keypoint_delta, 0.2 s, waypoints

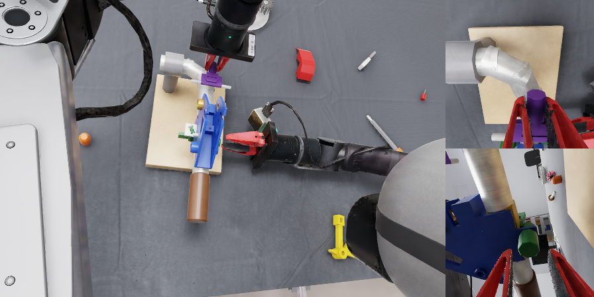R 164 610 231, -100 -7 -1, -6 97 -23, 26. L 111 532 354, 0 100 0, 100 0 -7, 13. Camera 700, 22 92 33, 97 -24 0

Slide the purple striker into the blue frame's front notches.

R500500500500504499500496501 L498501492487500502513500500
